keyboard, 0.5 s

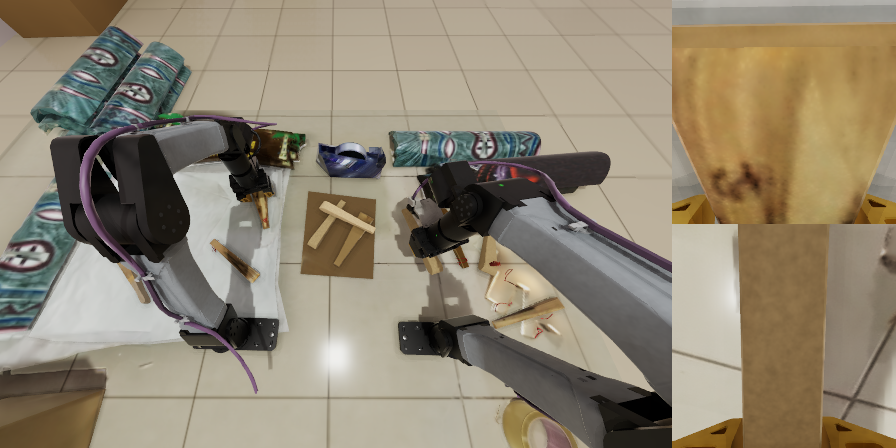R 220 479 146, -1 100 4, 95 -1 33, 25. L -248 545 334, 0 100 -2, 95 1 30, 49. Camera 563, 0 92 40, 100 0 0

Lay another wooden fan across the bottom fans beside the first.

R> a138 f1 w14 i1 q27 x6 L> x1
